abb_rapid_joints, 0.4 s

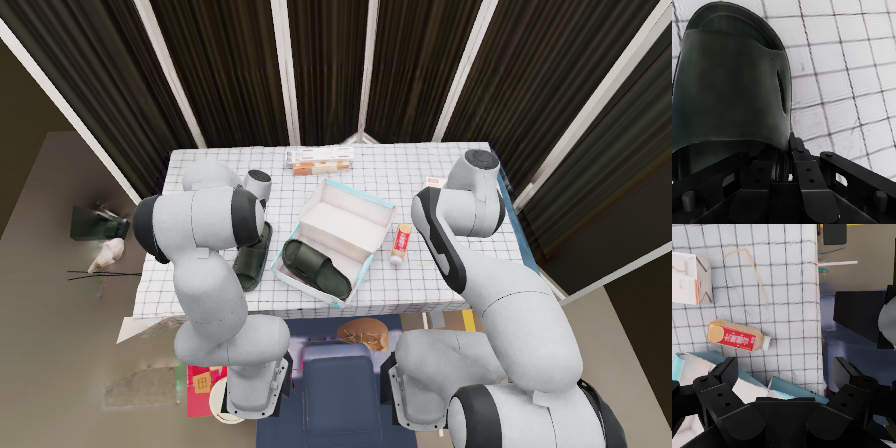R joints 1 -41 -1 -153 0 112 44, 326 -248 300, -2 2 -100, -100 -2 2, 85. L joints 6 12 3 -145 30 138 124, 375 367 41, -29 30 -91, 14 95 27, 6. Camera -158 24 1177, 50 1 -87, 6 -100 2
T_ROB_R: MoveAbsJ [0.5,-40.9,-0.7,-153.3,0.4,111.5,43.9], vmax, fine, tool0;
T_ROB_R: g_MoveTo 84.9;
T_ROB_L: MoveAbsJ [6.0,12.0,3.0,-144.9,30.2,138.4,124.3], vmax, fine, tool0;
T_ROB_L: g_MoveTo 6.2;

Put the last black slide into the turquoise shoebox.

T_ROB_L: MoveAbsJ [5.8,-0.5,1.9,-145.2,25.1,127.0,130.5], vmax, fine, tool0;
T_ROB_L: g_MoveTo 0.0;
